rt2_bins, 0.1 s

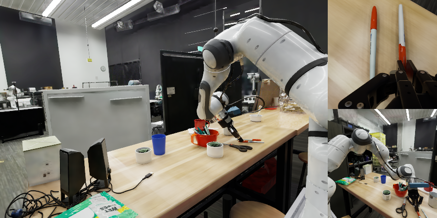R 410 -402 22, -51 -35 -78, -55 83 0, 11. Camera -23 545 351, 76 -64 -13, -65 -76 -5

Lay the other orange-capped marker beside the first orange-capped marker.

0 128 127 128 127 127 128 248
